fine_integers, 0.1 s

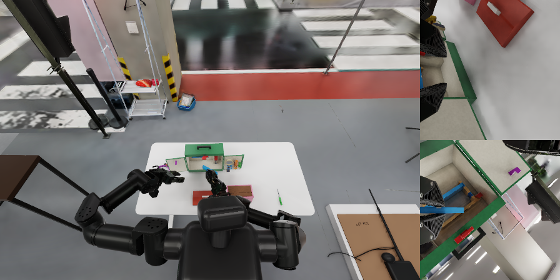R 475 64 178, 86 50 8, 27 -59 76, 9. L 448 236 153, 42 -50 -75, 65 75 -13, 40. Camera -114 14 1263, 62 3 -79, 2 -100 -2
47499,6388,17845,15145,12720,21096,943,44762,23612,15335,8123,23457,-4768,4015

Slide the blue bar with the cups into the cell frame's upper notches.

48559,8346,17318,13683,13802,20035,0,45571,26956,13621,8144,23470,-4390,3674
